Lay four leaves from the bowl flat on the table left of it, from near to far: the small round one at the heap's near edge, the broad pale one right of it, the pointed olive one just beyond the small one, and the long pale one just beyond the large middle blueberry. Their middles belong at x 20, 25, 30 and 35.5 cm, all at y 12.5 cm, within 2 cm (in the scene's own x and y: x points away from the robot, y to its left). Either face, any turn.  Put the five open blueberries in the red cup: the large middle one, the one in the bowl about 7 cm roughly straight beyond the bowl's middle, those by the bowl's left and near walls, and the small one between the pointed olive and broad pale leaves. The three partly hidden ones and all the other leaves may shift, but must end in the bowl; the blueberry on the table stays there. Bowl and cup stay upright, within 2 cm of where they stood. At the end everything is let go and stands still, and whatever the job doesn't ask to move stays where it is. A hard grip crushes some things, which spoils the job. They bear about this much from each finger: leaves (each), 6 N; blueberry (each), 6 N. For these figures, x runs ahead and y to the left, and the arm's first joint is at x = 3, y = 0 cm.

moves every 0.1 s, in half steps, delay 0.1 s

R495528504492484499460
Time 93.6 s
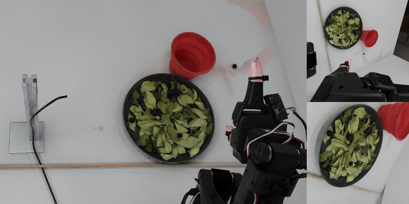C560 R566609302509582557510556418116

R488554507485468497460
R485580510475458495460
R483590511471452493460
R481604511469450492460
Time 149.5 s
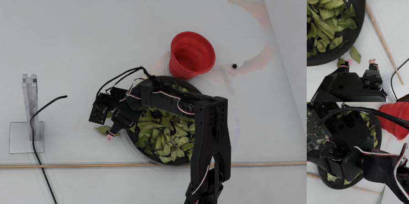C560 R532673316482598493548515586034

R592494475501564486495
R600496470500572484495
R608498469500578482495
R609500468502580480495
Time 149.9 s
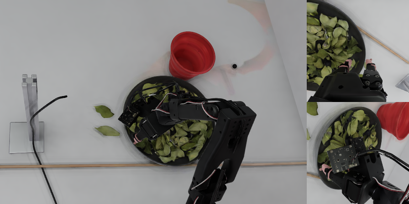C560 R549672312489599501582508557028

R577522477500558484500
R547542487499534490500
R521532488496516495500
R509512492497506497500
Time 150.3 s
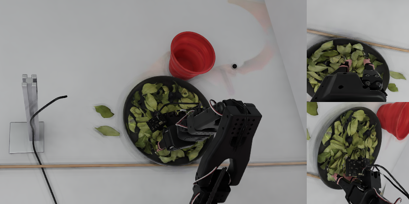C560 R562676308499600504596500527025

R504502499
hold
hold
R504500502
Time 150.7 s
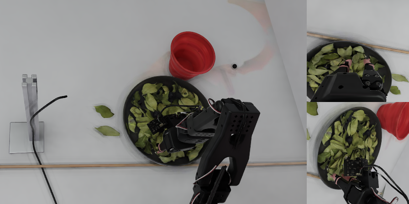C560 R562677308499600504597500526025

hold
hold
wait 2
R502514499
R503528500
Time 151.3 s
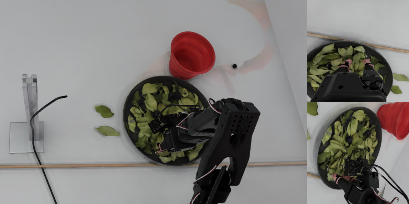C560 R563677308500600504597499525025

R503522497
R502510499
R500502500500502500495
R500500500500500500495
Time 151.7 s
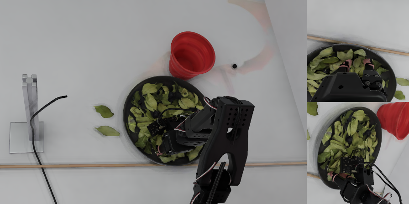C560 R563681308500600503597499525025

R500500500500500500495
R500500500500500500495
R500500500500500500495
R500500500500500500495
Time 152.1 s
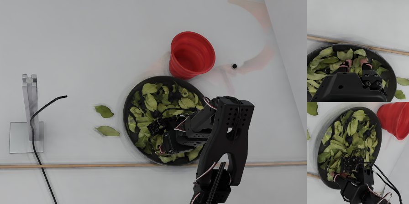C560 R563681308500600503597499524018

R501500502500500500495
R500500500500500500495
R500500500500500500495
hold
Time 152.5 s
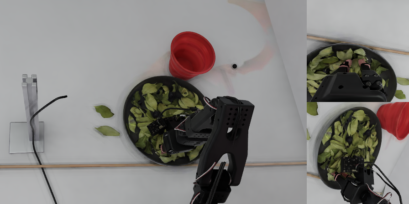C560 R563681308500600504597499524014

R500500500500500500508
R500488497
R500474494497500500500
R500464497
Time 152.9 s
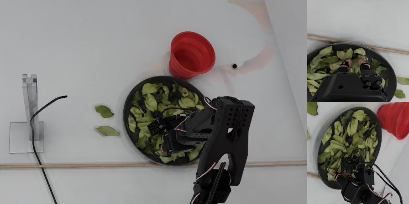C560 R563680308500600505597499524014

R499460496
R499474496
R500490494
R501498492
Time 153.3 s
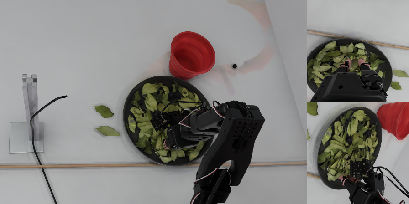C560 R563674309500600505597499524014

R500498494
R500498494
R500498494
hold
